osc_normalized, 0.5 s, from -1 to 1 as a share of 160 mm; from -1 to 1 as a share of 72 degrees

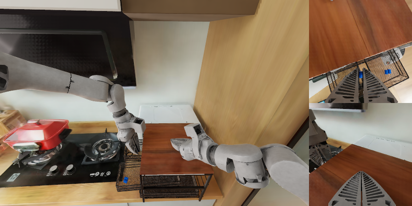R 493 -68 279, 72 42 -55, 51 -86 2, 0. L 493 114 207, -3 -23 -97, -94 32 -5, 10. Base. Camera 57 27 748, 87 -1 -50, 0 -100 1

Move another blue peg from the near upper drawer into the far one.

[0.000, 0.000, 0.000, 0.000, 0.000, 0.000, 1.00, 0.353, -0.068, -0.344, -0.039, 0.031, 0.134, 1.00, 0.000, 0.000, 0.000]
